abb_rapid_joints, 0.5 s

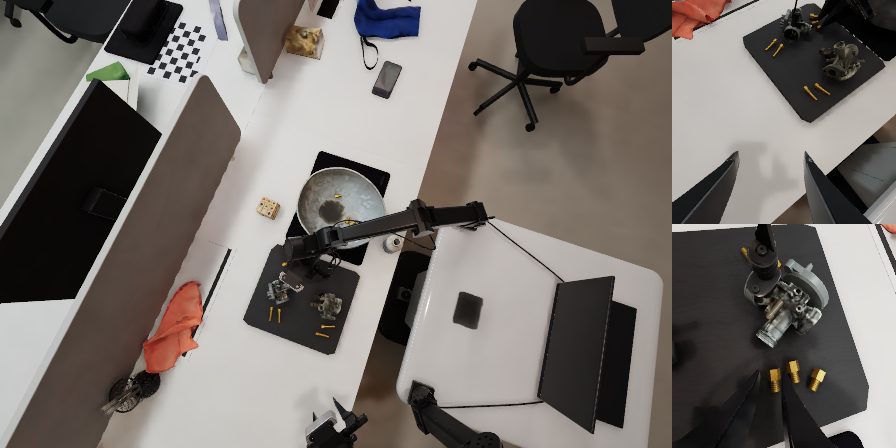R joints 32 149 140 -48 -18 -40, 499 76 50, 25 53 -81, 96 -26 13, 22. L joints 37 77 65 -61 40 67, 286 377 168, 54 -39 -74, -58 -81 0, 59. Camera 378 61 967, 6 -19 -98, -94 -34 1
T_ROB_R: MoveAbsJ [31.8,149.3,140.4,-48.2,-17.6,-39.9], vmax, fine, tool0;
T_ROB_R: g_MoveTo 22.1;
T_ROB_L: MoveAbsJ [36.5,76.5,65.2,-61.3,40.1,66.6], vmax, fine, tool0;
T_ROB_L: g_MoveTo 59.5;

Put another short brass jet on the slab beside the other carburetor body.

T_ROB_R: MoveAbsJ [30.6,136.2,138.4,-60.3,-6.9,-31.4], vmax, fine, tool0;
T_ROB_R: g_MoveTo 21.7;
T_ROB_L: g_MoveTo 60.2;
